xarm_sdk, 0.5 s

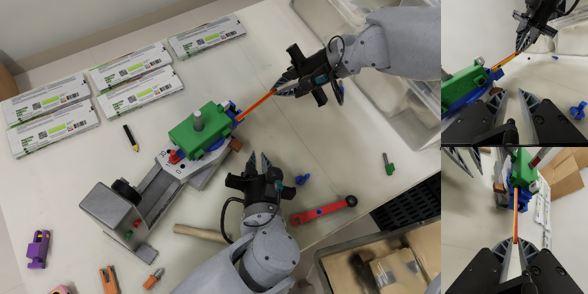R 501 -318 118, 39 60 -70, 77 20 60, 8. L 389 -209 82, 84 -43 -34, -53 -80 -28, 18. Camera 117 23 809, 41 -21 -89, -47 -89 0
right.set_servo_cartesian([500.6, -317.7, 118.3, 139.5, -22.4, 122.7])
right.set_gripper_position(79)
left.set_servo_cartesian([388.7, -208.7, 82.5, -139.7, -63.9, -70.8])
left.set_gripper_position(185)

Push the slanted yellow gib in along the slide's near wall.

right.set_servo_cartesian([506.6, -311.8, 113.1, 137.8, -22.9, 123.7])
right.set_gripper_position(0)
left.set_servo_cartesian([384.7, -214.8, 84.9, -139.7, -64.1, -71.1])
left.set_gripper_position(193)
